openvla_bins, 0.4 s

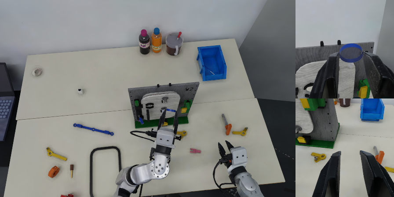R 287 173 842, -22 -67 71, 97 -22 9, 24. L 74 49 725, 22 -93 29, 97 18 -14, 29. Camera 1017, -2 -44 -90

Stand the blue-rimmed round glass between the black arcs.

128 128 128 128 128 128 76 111 124 161 101 117 108 53
